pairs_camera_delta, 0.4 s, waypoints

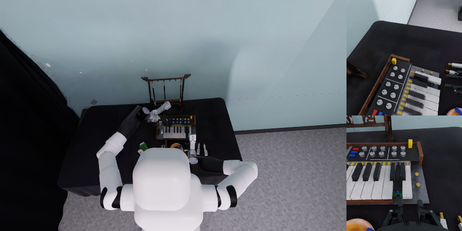R 129 184 1338, 4 -49 87, 100 3 -2, 27. L -25 47 1331, 68 20 70, 32 78 -54, 29. Camera 1257, -1 -57 -82

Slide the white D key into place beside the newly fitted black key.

R: position x=+38 y=+79 z=-67 rotation rx=-17.4 ry=+1.8 rz=+7.8 grip=-1 | L: grip=+1
